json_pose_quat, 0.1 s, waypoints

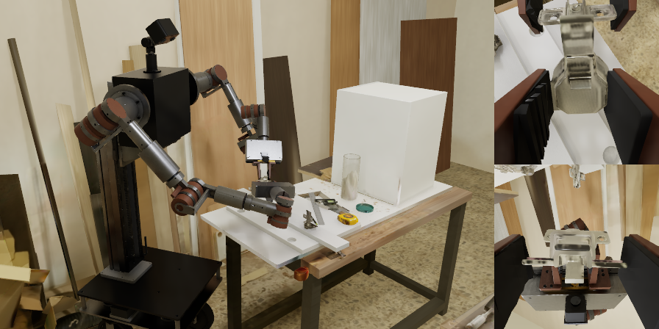R 451 -41 202, -49 85 -20, -87 -48 9, 52. L 421 17 212, 21 -56 -80, -89 -46 8, 30. Camera 941 -1617 887, -32 88 -34, 94 34 0
{"right": {"position": [0.451, -0.041, 0.202], "rotation": [0.291, -0.652, 0.418, 0.561], "gripper": 0.052}, "left": {"position": [0.421, 0.017, 0.212], "rotation": [0.196, 0.816, -0.483, 0.247], "gripper": 0.030}}

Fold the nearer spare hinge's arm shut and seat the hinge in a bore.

{"right": {"position": [0.447, -0.045, 0.202], "rotation": [0.328, -0.605, 0.420, 0.592], "gripper": 0.047}, "left": {"position": [0.423, 0.014, 0.218], "rotation": [0.233, 0.789, -0.492, 0.284], "gripper": 0.025}}
